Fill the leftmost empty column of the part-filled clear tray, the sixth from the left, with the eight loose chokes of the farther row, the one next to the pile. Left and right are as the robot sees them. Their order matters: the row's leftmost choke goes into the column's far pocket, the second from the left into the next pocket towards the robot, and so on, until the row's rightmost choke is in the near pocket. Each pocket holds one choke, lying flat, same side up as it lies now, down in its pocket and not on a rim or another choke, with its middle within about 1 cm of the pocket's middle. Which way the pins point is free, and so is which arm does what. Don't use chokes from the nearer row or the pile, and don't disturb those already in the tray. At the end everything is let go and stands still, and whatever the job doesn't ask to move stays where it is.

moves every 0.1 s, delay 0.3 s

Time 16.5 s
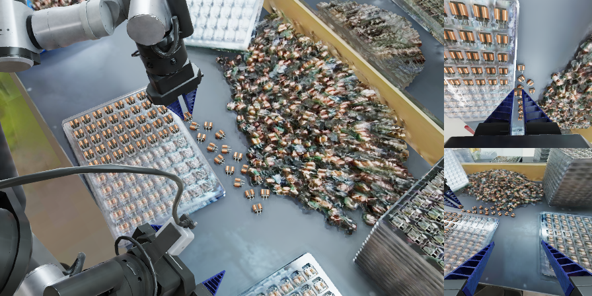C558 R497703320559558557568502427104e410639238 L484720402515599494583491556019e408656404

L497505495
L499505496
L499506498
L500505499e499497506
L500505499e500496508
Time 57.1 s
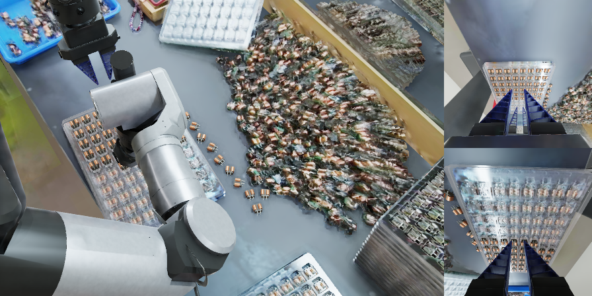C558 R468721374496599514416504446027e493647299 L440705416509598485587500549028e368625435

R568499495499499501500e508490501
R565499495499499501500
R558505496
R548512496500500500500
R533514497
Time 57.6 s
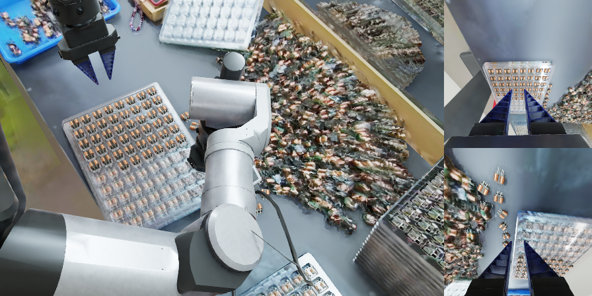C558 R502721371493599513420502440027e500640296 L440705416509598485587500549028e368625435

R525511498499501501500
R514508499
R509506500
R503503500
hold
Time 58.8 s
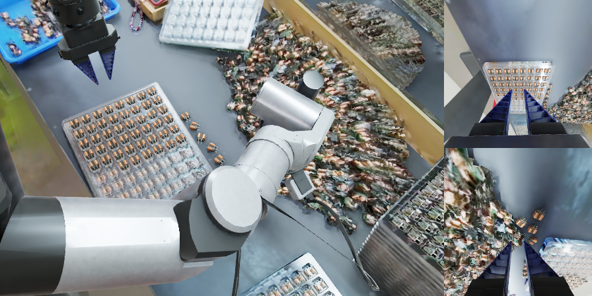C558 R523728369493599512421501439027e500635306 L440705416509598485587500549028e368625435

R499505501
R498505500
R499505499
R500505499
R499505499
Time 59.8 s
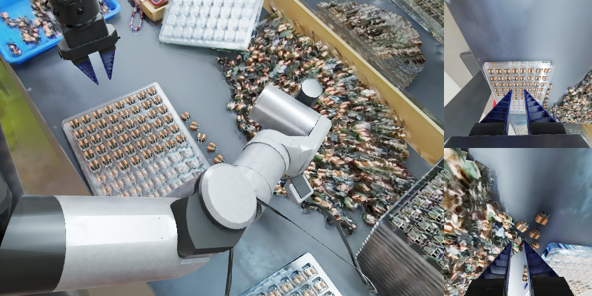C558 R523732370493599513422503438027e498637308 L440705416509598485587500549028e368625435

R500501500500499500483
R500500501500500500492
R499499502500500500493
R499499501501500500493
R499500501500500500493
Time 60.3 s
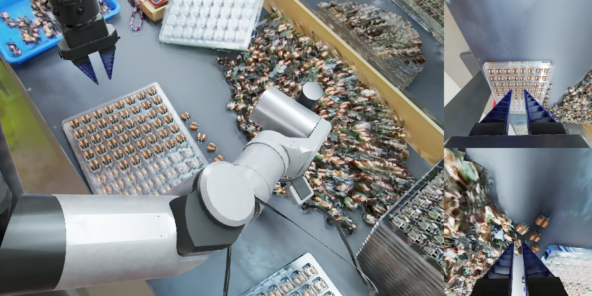C558 R523733369493599512422502438018e497637308 L440705416509598485587500549028e368625435

R500501499
R500500500
hold
hold
hold
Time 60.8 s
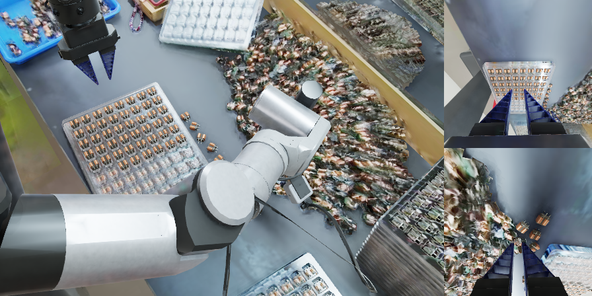C558 R523733370493599512422502438018e497637309 L440705416509598485587500549028e368625435

hold
R500488500
R500476500
R491472502
R480474503
R464484503501501500490
R454493503
R442499502500501501490
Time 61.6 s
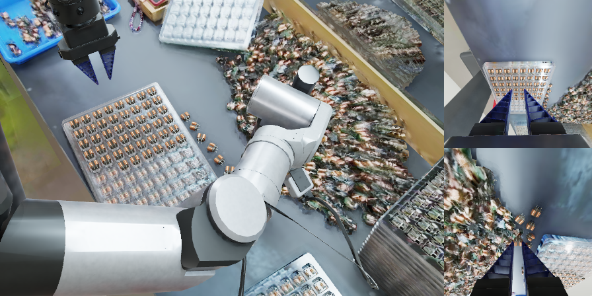C558 R522725369493599512421502439018e501635303 L440705416509598485587500549028e368625435

R439500502500503500490
R436500502501502500490e484522493
R434499503501501501490e480524498
R435499504501503501490
R436499504501503500490
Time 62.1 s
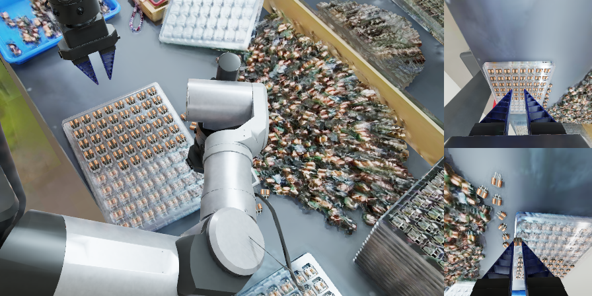C558 R495721370495599512418503443018e499641295 L440705416509598485587500549028e368625435

R437499502500502501490
R440499502500502501490
R449500502
R456500501500501501490
R470502501
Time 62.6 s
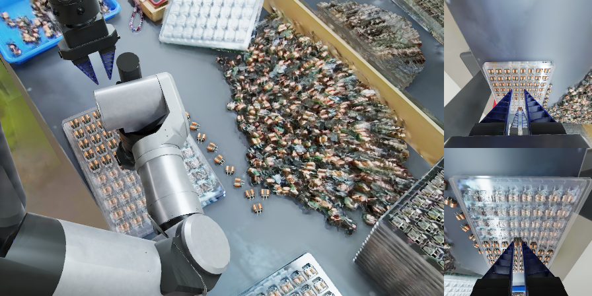C558 R463721372496599513414503449018e489651297 L440705416509598485587500549028e368625435

R478503501500501500490
R488505500
R491506500
R497504500e504497502
Re506496502
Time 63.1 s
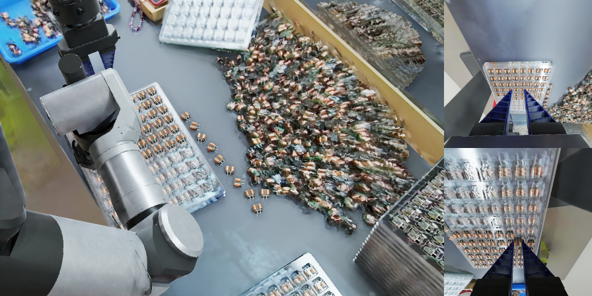C558 R446721373496599513413503451018e481655301 L440705416509598485587500549028e368625435

R502500501
hold
hold
R501500499
R502501498
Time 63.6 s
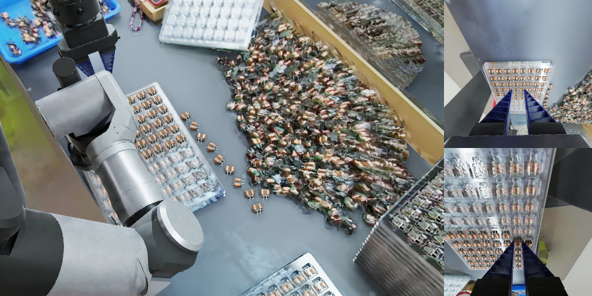C558 R444723372496599513413503451018e481655302 L440705416509599485587500549028e368625435

R502503499
R500504499
R500505499
R500504499e506496501
R500504499e507495502
R502503500
R501503500
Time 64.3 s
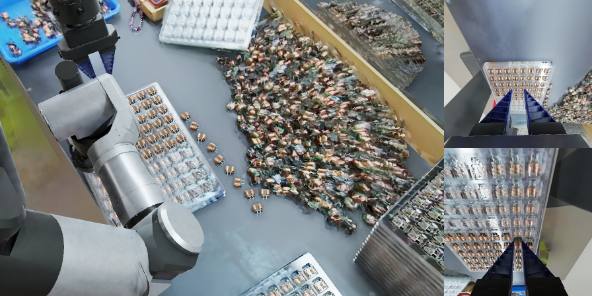C558 R445724372496599513413503451018e481655302 L440705416509599485587500549028e368625435

R501503500
R501502500
hold
hold
hold
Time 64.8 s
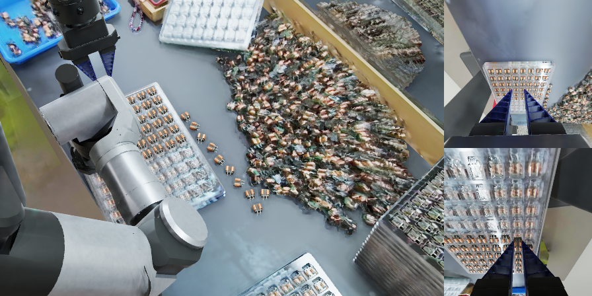C558 R445726372496599513413503451018e483654302 L440705416509599485587500549028e368625435

R500501500500501500514
R500500500500501500509
R499500500500500500505
hold
hold
hold
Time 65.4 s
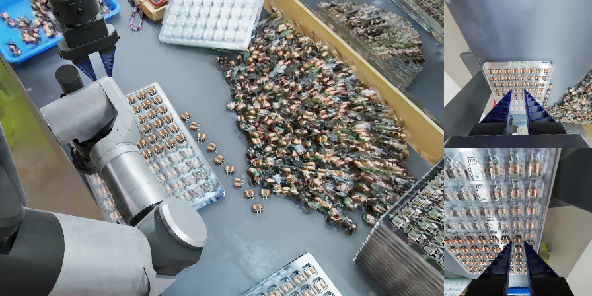C558 R445726372496599513413503452027e483654302 L440705416509599485587500549028e368625435

R500493500
R500487500
R511487500501502501500
R522491499501505501500
R538496497500508500500
R546498495500509500500
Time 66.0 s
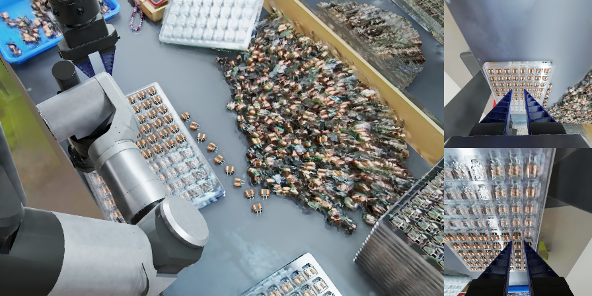C558 R445723372495599513412502452027e484653302 L440705416509599485587500549028e368625435

R558500493500511500500
R563500492499513501500
R566500492499514500500
R566499493500514500500e509494482
R566499492500513500500e507495485
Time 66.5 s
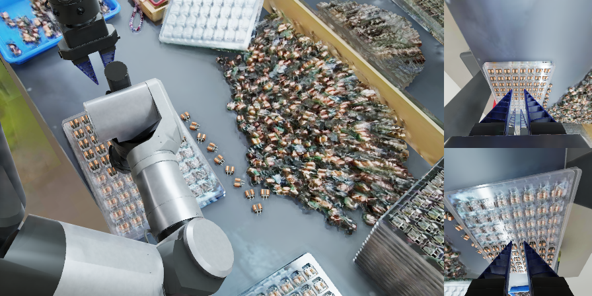C558 R468721369497599514406501466027e491650293 L440705416509599485587500549028e368625435

R565501491500514501500
R564500492500514500500
R563499492500513500500
R553505494500510500500
R546512494500509500500
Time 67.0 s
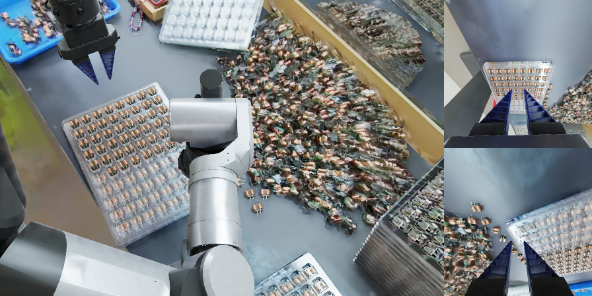C558 R498721365499599514401500487027e497646286 L440705416509599485587500549028e368625435

R531513496500507501500
R523510497500506500500
R513507499501503500500
R509505499
R504503500
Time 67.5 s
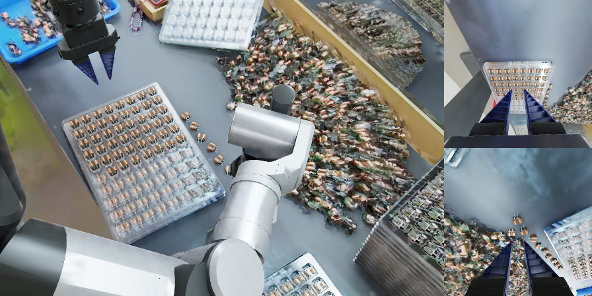C558 R523725362501599514400500505027e500642288 L440705416509599485587500549028e368625435

Re497503503
R500499502
hold
hold
hold
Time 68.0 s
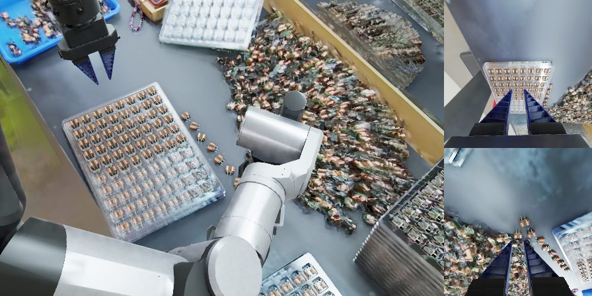C558 R527728362501599514400500507027e499643289 L440705416509599485587500549028e368625435

R500504500
R500509500
R500511499
R500510499
R500508499
R500506500
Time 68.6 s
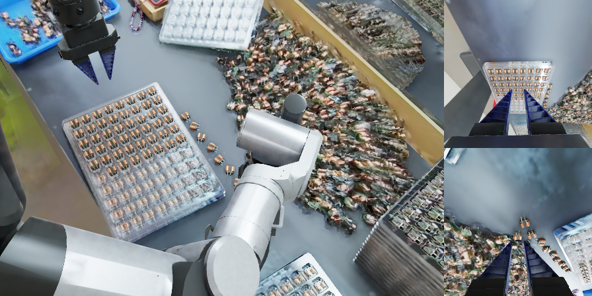C558 R527730362501599515400500507027e498643290 L440705416509599485587500549028e368625435

R500503499499500500484
R499501500499500500484
R500499501500500500491
R500500501500500500493
R500500500500500500493
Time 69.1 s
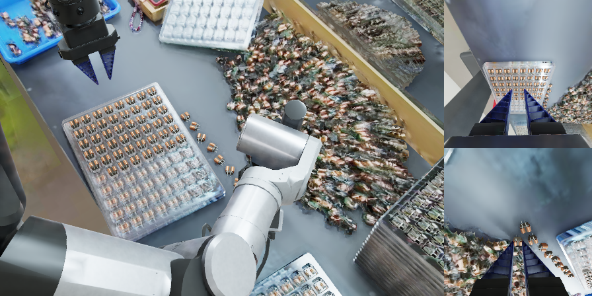C558 R527733361501599514400500507018e497644291 L440705416509599485587500549028e368625435

R500499500500500500493
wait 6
R500488500
R500476500
R491472503501498500490
R481474504501496500490
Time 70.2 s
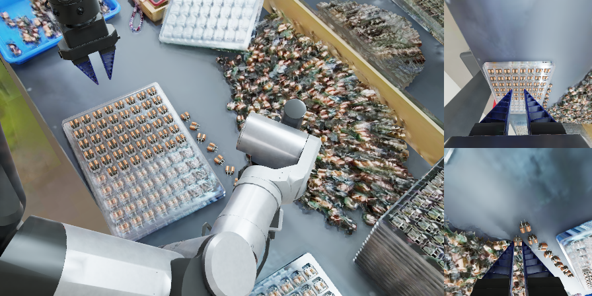C558 R527732361501599514400500507018e498644291 L440705416509599485587500549028e368625435

R466485504500493500504
R456494504500491500500
R445500505500489500490
R440501505500489500490
R437501505500488501504e483518502
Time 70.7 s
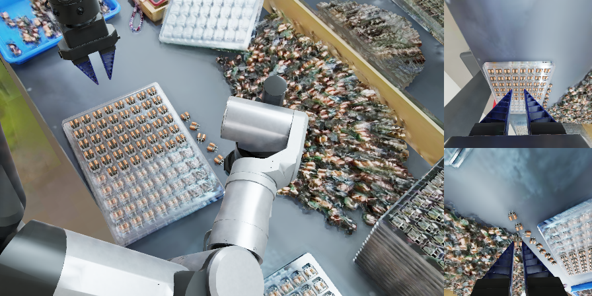C558 R517721362500599514400500501018e499643286 L440705416509599485587500549028e368625435

R438500505500488500500e481519505
R438500506500488501490
R438500505500488501490
R439501505500488500504
R437501505500488501490
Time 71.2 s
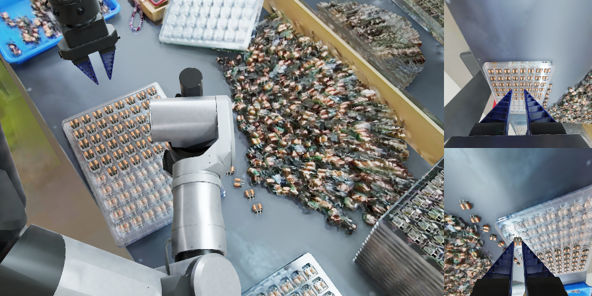C558 R487720365498599513402500481018e492650286 L440705416509599485587500549028e368625435

R440500504500488501493
R443500503500489500493
R451501503500491500493
R458501503500492501490
R470503502500494500490
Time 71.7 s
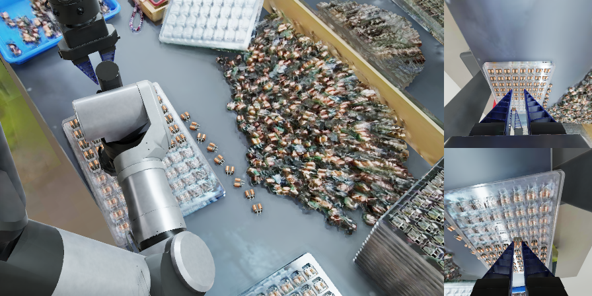C558 R457720368495599512408500462018e484656294 L440705416509599485587500549028e368625435

R479505501500496500490
R487506500e504495507
R492506500500498500490e508494506
R499506500
R499507499
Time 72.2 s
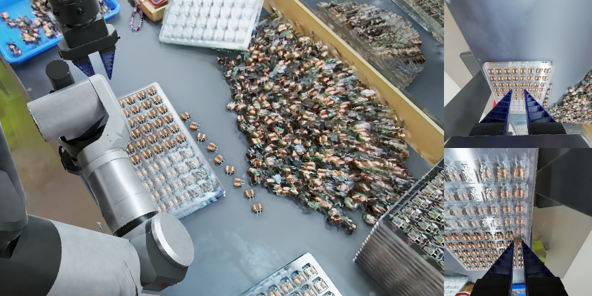C558 R440722369493599512412500452018e478658300 L440705416509599485587500549028e368625435

R500506499
R499505499
R500504499e506496502
R499504499e507495503
R501504500
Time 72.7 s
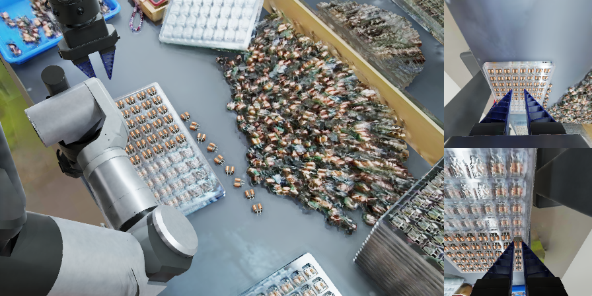C558 R438724369493599512413500451018e479657301 L440705416509599485587500549028e368625435

R500504500
R500502500
hold
hold
hold
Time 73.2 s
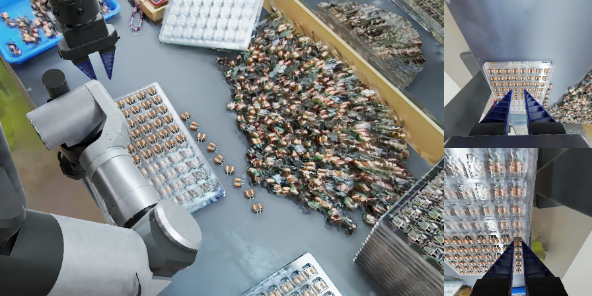C558 R439726369493599512413500451018e481656302 L440705416509599485587500549028e368625435

R499501500500500500514
R499500500500500500510
R499500500500500500506
hold
hold
hold
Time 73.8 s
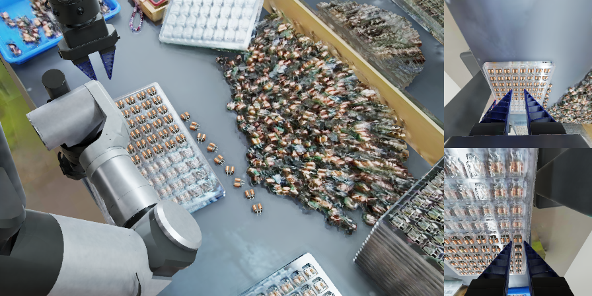C558 R438726369493599512413500451027e481655302 L440705416509599485587500549028e368625435

R500494500
R500487500
R508480499501500501500
R517477497502500501500
R530471494503501501500
R536464492504500502500
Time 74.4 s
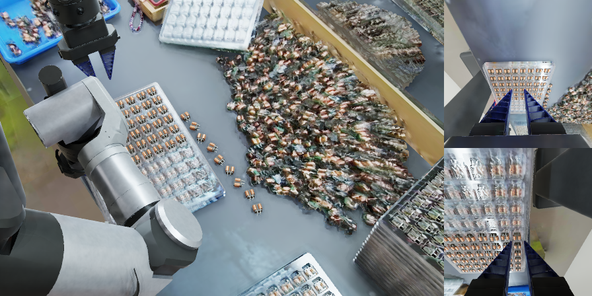C558 R439723368493599512413500451027e482655301 L440705416509599485587500549028e368625435

R536475494504500501500
R530487496504501501500
R519495496
R512498497
R504499499
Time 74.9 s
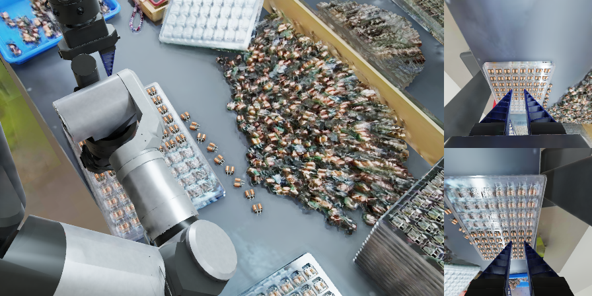C558 R454710365491598517413500451027e492649293 L440705416509599485587500549028e368625435

hold
hold
hold
hold
hold
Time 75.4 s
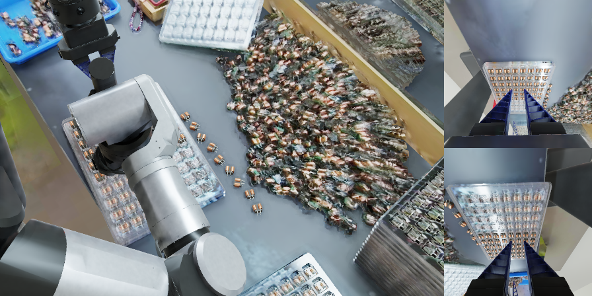C558 R458709363490598518412500452027e495648289 L440705416509599485587500549028e368625435

hold
hold
hold
hold
hold
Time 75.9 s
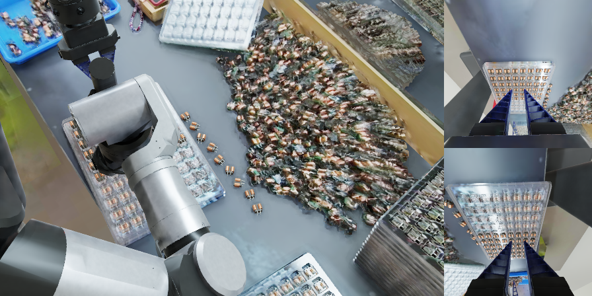C558 R458709364490598518413500452027e495648289 L440705416509599485587500549028e368625435

hold
hold
hold
hold
hold
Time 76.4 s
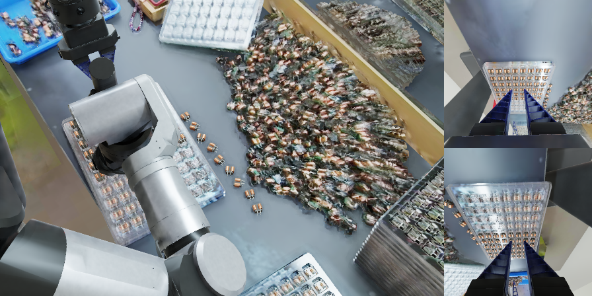C558 R458709364490598518413500452027e495648289 L440705416509599485587500549028e368625435

done
